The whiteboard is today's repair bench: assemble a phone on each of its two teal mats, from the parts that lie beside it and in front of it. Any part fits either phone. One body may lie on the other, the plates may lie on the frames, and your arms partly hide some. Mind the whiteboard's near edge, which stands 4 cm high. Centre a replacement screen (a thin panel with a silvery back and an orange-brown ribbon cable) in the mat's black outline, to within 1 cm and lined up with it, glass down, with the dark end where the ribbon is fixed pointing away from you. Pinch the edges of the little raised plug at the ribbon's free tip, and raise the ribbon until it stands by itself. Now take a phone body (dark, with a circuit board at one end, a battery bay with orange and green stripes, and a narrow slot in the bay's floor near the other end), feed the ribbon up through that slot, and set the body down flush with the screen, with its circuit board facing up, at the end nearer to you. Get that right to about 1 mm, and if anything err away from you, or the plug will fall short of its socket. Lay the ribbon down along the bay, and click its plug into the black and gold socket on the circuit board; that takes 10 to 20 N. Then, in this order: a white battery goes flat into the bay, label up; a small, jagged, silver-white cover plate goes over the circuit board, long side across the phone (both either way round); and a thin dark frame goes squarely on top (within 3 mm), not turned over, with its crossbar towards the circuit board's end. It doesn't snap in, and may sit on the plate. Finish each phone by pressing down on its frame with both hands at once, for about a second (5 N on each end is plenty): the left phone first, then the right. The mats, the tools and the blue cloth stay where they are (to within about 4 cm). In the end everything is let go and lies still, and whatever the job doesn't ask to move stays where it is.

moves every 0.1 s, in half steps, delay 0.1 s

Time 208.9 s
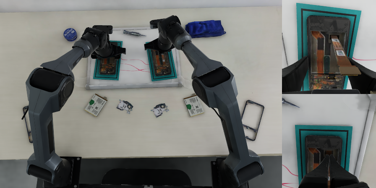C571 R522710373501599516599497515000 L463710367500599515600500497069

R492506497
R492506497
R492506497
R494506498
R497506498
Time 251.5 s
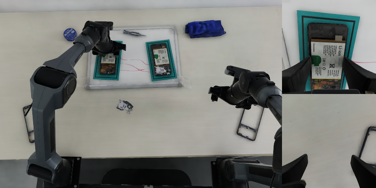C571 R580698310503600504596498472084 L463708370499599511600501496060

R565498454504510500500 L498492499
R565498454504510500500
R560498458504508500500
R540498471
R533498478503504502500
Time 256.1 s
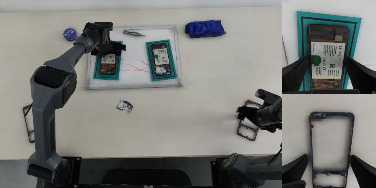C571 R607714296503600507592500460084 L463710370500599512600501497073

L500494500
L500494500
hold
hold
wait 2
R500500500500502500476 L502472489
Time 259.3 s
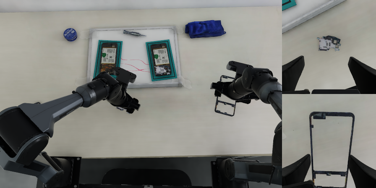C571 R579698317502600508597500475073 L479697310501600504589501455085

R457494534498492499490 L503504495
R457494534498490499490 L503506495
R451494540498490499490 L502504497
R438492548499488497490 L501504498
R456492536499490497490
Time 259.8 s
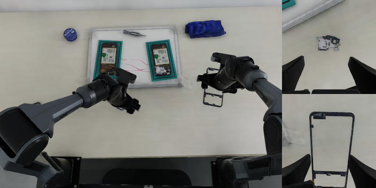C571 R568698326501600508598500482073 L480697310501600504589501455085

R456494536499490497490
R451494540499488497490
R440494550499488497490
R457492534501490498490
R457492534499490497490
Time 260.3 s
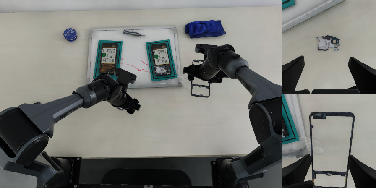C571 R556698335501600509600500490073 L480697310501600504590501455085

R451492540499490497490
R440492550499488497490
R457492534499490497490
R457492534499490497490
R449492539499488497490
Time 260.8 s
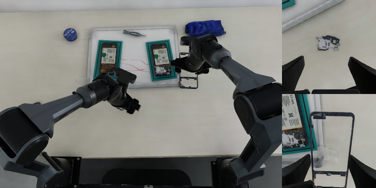C571 R546698343500600509600500497073 L480697310501600504590501455085

R440490550499486497490
R458490533501490498490
R458492533499490497490
R449492539499488497490
R438490548498486499490
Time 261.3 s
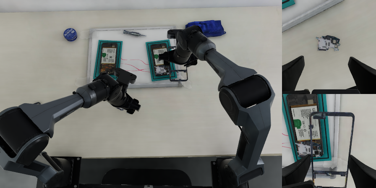C571 R535698351500600509600500503073 L480698310501600504590501455085

R456490531498490499490
R462498526499490497490
R463506524498490499490
R464510527500492500490
R474506519500492500490
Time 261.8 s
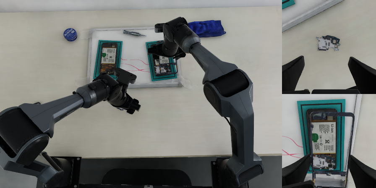C571 R524700360500600509600499510073 L480698310501600504590501455085

R482508510
R488510507
R491510504
R492510505
R491506506
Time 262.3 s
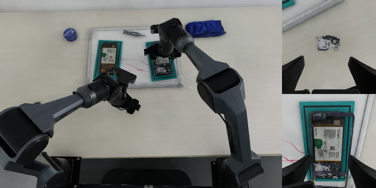C571 R522705362501600508599499512073 L480698310501600504590501455085

R490504508
R489504510
R489502510
R492498509
R493492507
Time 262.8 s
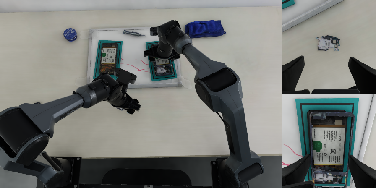C571 R522709362501600507599498512073 L480698310501600504590501455085

R493488507
R493488507
R493488507
R494490506
R498492503
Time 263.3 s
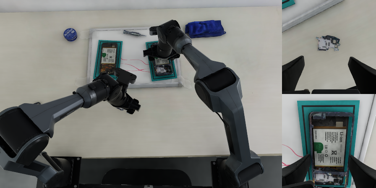C571 R521708363501600508599499512073 L480698310501600504590501455085

R499494502
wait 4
R497500501 L506524506500502500495
R496502500 L509546513500502500495
R496502500501498498490 L512554515
R496504500 L510550514
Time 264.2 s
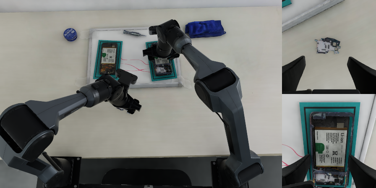C571 R521708363500600508599499512073 L481701311501600504590501456081

R497504501 L509534513
R501506503 L504528509
R502508501 L502524508
R504510500 L501516506
R504512500 L500514504
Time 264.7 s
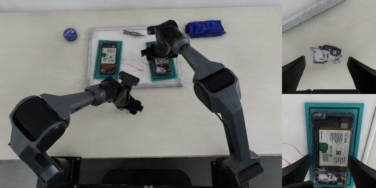C571 R519707363500600509599499514073 L482710312501600504589501455081

R504514500 L498514503
R506514499 L498514503
R506512499 L498514503
R506512499 L498516503
R507514497 L498514503
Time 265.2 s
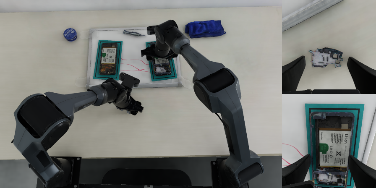C571 R519708363500600509599499514073 L482713312501600504589501455081

R506512499 L498508503
R506508499 L498502503
R506504499 L498502503
R503502499 L498502503
L498502503
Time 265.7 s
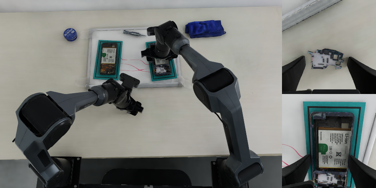C571 R519709363500600509599499514073 L482714312501600504589501455081

L498504503
L498504503
L496502502
R501498498 L498502503500502500469
R501494498 L498504503500502500469
R504494500 L497504501500500500483
R509494501498502499490 L497502501500500500483
R509496501 L497492501500500500483
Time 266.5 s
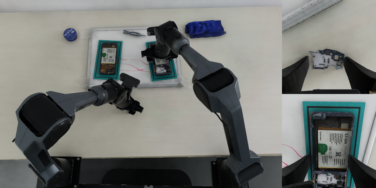C571 R519709363500600509599498514073 L482714312501600504589501455068

R507498500 L497482501
R504498500 L496454502
R503500499 L494426506
L495408508
L484418533500494500490
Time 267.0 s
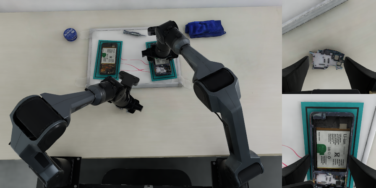C571 R520709363501600509599498513073 L482708313502600504589500455068

L472434556503488499490
L471452557502486501490
L466466564503484499490
L465476570502484501490
L462486575500482500490
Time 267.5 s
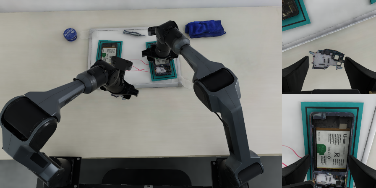C571 R520709363501600509599498513073 L477699324502600505593500464068

L470490554499486502490
L470490554499486502490
L467488562499486502490
L462488575499482502490
L467488555499486502490
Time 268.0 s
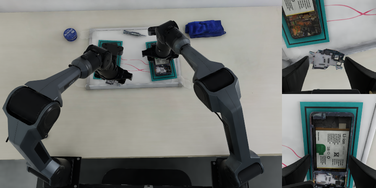C571 R520709363501600508599498513073 L471699338502600505597499475068

L471494550499488502490
L474498548499488502490
L473500549501488503490
L477498540501490503490
L483502527502494501490
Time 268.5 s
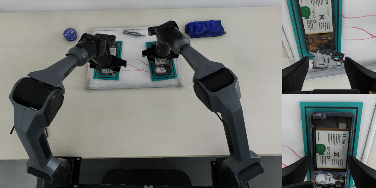C571 R520709363501600508599498513073 L466700348502600504599499484068

L488508519
L491510513
L496508514
L495504516
L496502517
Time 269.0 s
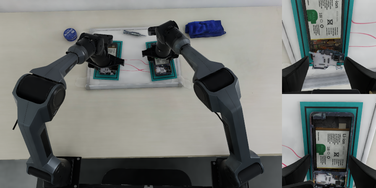C571 R520709363501600508599498513073 L463705351501600503599500487068

L496502517
L498502515
L499496513
L499490513
L500486512
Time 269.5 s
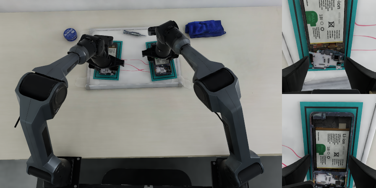C571 R520709363501600508599498513073 L462708351501600503599500487068

L501486510
L501486510
L499486509
L497488508
L500490504
L501492503
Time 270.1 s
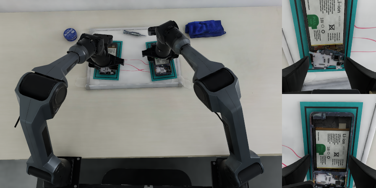C571 R520709363501600508599498513073 L462707353501600504599500487068

L500494500
L498494499
L498496499
hold
hold
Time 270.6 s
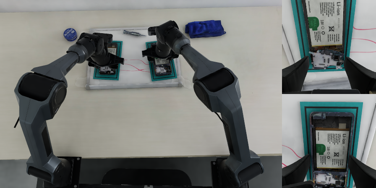C571 R520709363501600508599498513073 L462706353501600505599500487068

hold
L498506499499498502490
L498512499499496502490
L500514500
L501514498
L501516498
L501516498
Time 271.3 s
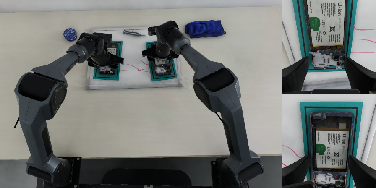C571 R520709363501600508599498513073 L462706353500600505599500488068

L501516498
L501514498
L501514498500498500517
L501514498500498500517
L501514498500498500512
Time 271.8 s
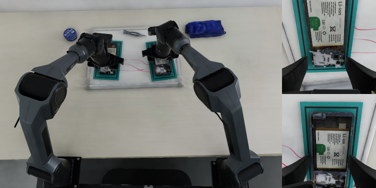C571 R520709363501600508599498513073 L462707353500600505599500488077

L501512498
L501508498
L501504498
L490464489
L478424479
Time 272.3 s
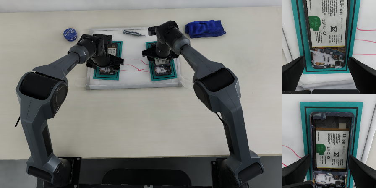C571 R520709363501600508599498513073 L462708353500600505599500489083

L458426461500494500500
L441446448499490502500
L437474446497488501500
L435488446499488502500
L435492449503488499500
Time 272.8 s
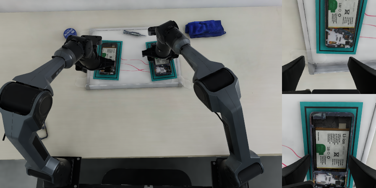C571 R520709363501600508599498513073 L454699345500600504600501493083

L434492451504486500500
L434492451504486500505
L432492450504486500505
L431492449504488500500
L431494449504488500500
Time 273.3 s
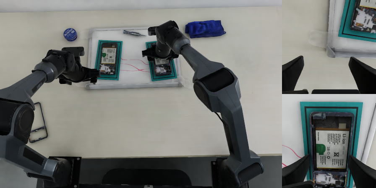C571 R520709363501600508599498513073 L439698332498600504600501505088

L432494450504490500500
L433494448504490500500
L433494448504490500500
L433494448504488500500
L433496448504488500500
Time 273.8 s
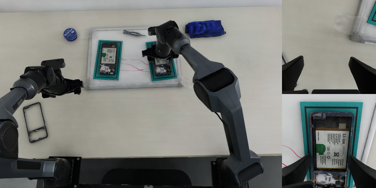C571 R520709363501600508599498513073 L426698321498600505599502513088

L435496446504488500500
L435496446504490500500
L436496448503490499500
L436496448503488499500
L436496448504488500500
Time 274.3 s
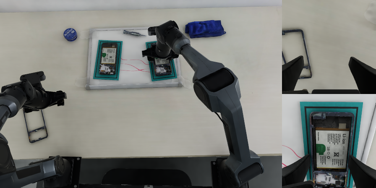C571 R520709363501600508599498513073 L411698308496600506597502524088

L440496450504490500500
L458496466503494499500
L468496472503496499500
L471496475503496499500
L473498476503496499500
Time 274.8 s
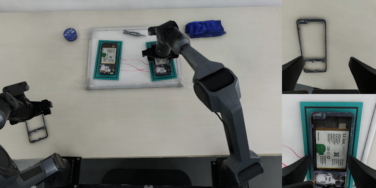C571 R520709363501600508599498513073 L400698299496600507595502530088

L476498478503496499500
L480498483
L484496488503496499500
L488496490
L488496490
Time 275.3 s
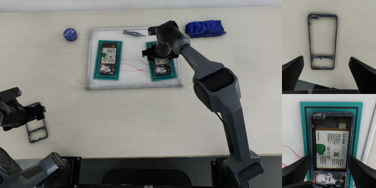C571 R520709363501600508599498513073 L395698295495600507594502533088

L488496490503498499500
L489496491
L494496494
L499496497
hold
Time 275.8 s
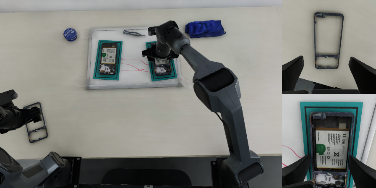C571 R520709363501600508599498513073 L393698293495600508594502534088

L503496499
hold
hold
hold
hold
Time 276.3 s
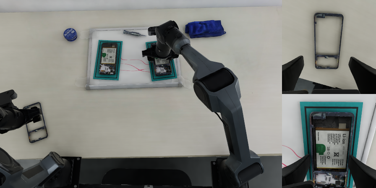C571 R520709363501600508599498513073 L393698293495600508594502534088

hold
hold
L501526503498498499500
L497546508
L494556510
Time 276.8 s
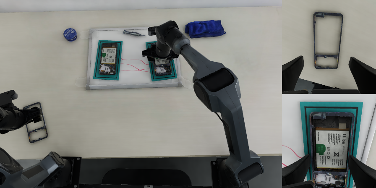C571 R520709363501600508599498513073 L393699293496600508594501535088

L491552513
L491542513
L494534510
L497528508
L498526506
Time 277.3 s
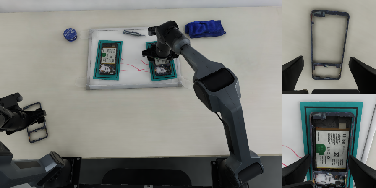C571 R520709363501600508599498513073 L392708294496600508593501536088

L498520506
L498518506
L500518504
L500520504
L500518504
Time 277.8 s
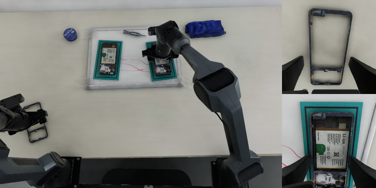C571 R520709363501600508599498513073 L392711294496600508593501536088

L498512503
L498508503
L501506503
L499506502
L499506502
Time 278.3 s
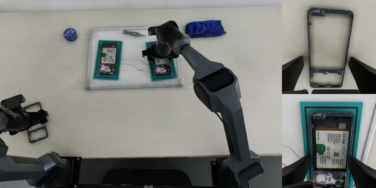C571 R520709363501600508599498513073 L392713294496600508593501536088

L498506503
L499504502
hold
hold
hold
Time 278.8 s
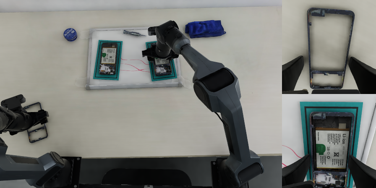C571 R520709363501600508599498513073 L392713295496600508593501536088

L502500501500500500472
L502500501500500500472
L500500500500498500485
L500500500500498500488
L500500500500500500488
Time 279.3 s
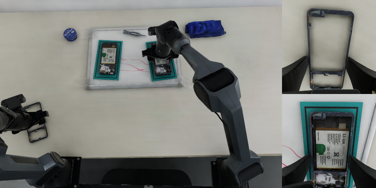C571 R520709363501600508599498513073 L392713295496600508593501536073

L500500500500500500488
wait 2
L500492500
L500482500
L505442503
L509402508
L527408524498504499490
L544430540498506499490
L542456539
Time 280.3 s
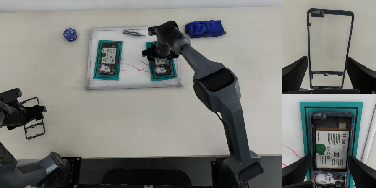C571 R520709363501600508599498513073 L395702298496600508594501534073

L545472545500506500490
L548482552500508500490
L555486559502510501490
L538490541
L538492541500504500490
